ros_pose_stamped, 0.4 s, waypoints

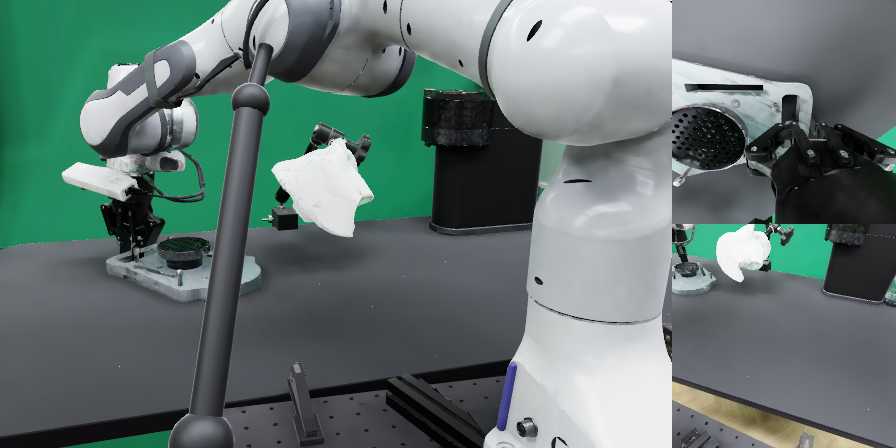R 684 451 16, 8 9 -99, 66 74 12, 23. Camera -428 332 380, 94 -22 -27, -23 -97 2
pose: {position: {x: 0.6835, y: 0.4510, z: 0.0160}, orientation: {x: 0.353, y: 0.934, z: 0.054, w: 0.023}}
gripper: {position: 0.0233}

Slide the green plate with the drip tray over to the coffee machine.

pose: {position: {x: 0.6708, y: 0.4408, z: 0.0260}, orientation: {x: 0.354, y: 0.934, z: 0.049, w: 0.020}}
gripper: {position: 0.0000}
